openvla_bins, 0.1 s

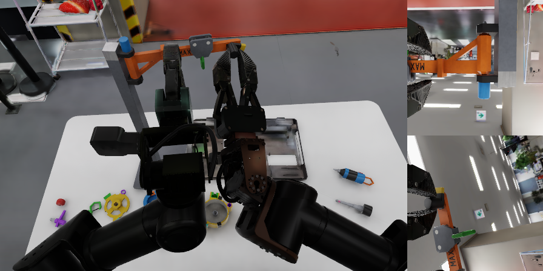R 58 -158 542, -5 -97 25, -96 -2 -27, 18. L -55 -154 545, -6 -83 55, -5 -55 -84, 39. Camera 845, -5 -56 -82

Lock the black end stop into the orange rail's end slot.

128 128 128 128 128 128 0 126 136 123 128 128 128 109
